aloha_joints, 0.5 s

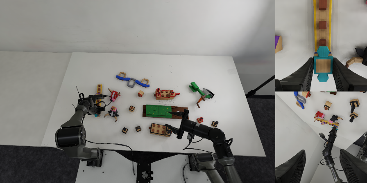R joints 8 42 -34 60 55 74, 169 -113 259, 45 77 -44, -85 23 -47, 60. L joints 9 89 -44 -4 42 6, 271 334 46, 14 1 -99, 9 -100 0, 31. Camera -81 34 996, 48 3 -88, 4 -100 -1
[0.155, 1.561, -0.771, -0.063, 0.727, 0.104, 0.31, 0.135, 0.733, -0.587, 1.051, 0.951, 1.295, 0.60]

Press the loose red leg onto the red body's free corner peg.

[0.155, 1.562, -0.774, -0.063, 0.730, 0.102, 0.59, 0.127, 0.748, -0.596, 1.036, 0.965, 1.301, 0.60]
